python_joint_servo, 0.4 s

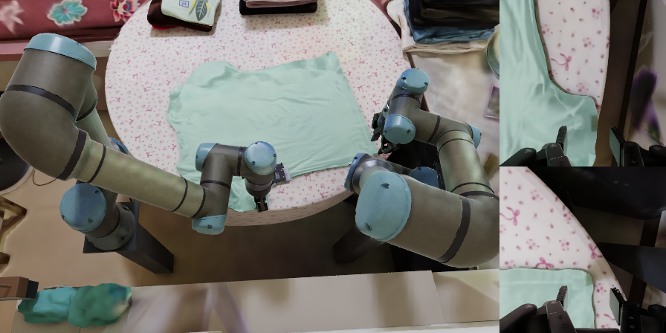R joints 65 -123 154 -117 -93 -124, 219 -427 66, -9 -1 -100, -98 -17 9, 50. L joints -10 -80 123 -133 -90 -199, 51 -10 66, 0 0 -100, -99 -17 0, 49. Camera -315 28 1122, 41 -2 -91, -5 -100 -1
right.servo_j([1.138, -2.144, 2.680, -2.041, -1.617, -2.158])
right.gripper.move(0.050)
left.servo_j([-0.181, -1.402, 2.153, -2.322, -1.567, -3.477])
left.gripper.move(0.049)

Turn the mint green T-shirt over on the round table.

right.servo_j([1.153, -2.113, 2.723, -2.121, -1.622, -2.148])
left.servo_j([-0.188, -1.384, 2.194, -2.384, -1.574, -3.491])
left.gripper.move(0.050)
